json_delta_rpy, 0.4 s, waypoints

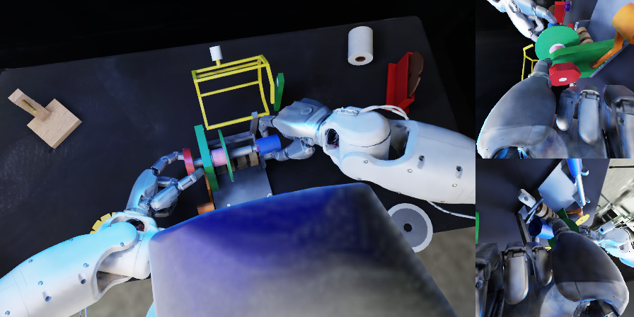R 377 -64 122, -7 33 -94, -97 -23 0, 31, tips -48 -74 201, -46 -117 202, -26 -75 100, -5 -78 94, 13 -85 83. L 345 113 118, 34 -90 -26, 59 42 -69, 67, tips -52 59 199, -54 141 200, -25 76 99, -4 78 94, 15 84 84. Camera 175 37 814, 25 -3 -97, -13 -99 0

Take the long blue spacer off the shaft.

{"right": {"position": {"x": 10.6, "y": -72.0, "z": -30.0}, "rotation": {"roll": 0.1, "pitch": 0.3, "yaw": -0.1}, "grip": 0.00}, "left": {"position": {"x": -0.2, "y": -0.3, "z": -0.2}, "rotation": {"roll": -0.1, "pitch": -0.2, "yaw": 0.2}, "grip": 0.60, "thumb": {"thumb_x": -0.2, "thumb_y": -0.7, "thumb_z": 0.0}, "index": {"index_x": -0.3, "index_y": 0.6, "index_z": -0.1}}}
